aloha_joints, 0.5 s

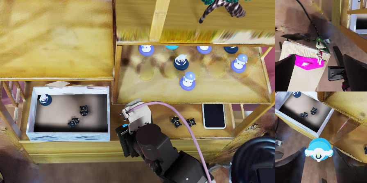R joints 47 47 60 -44 14 7, 200 -73 279, 75 44 -50, 51 -86 1, 49. L joints 35 99 124 -93 17 33, 280 391 308, 45 -4 -89, -3 -100 3, 87. Camera -110 -6 1166, 43 -10 -90, -3 -100 9
[0.617, 1.732, 2.164, -1.629, 0.296, 0.581, 1.00, 0.812, 0.818, 1.041, -0.766, 0.245, 0.128, 0.56]

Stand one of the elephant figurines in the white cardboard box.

[0.617, 1.732, 2.164, -1.629, 0.296, 0.581, 1.00, 0.972, 1.017, 0.912, -0.486, 0.325, 0.180, 0.33]
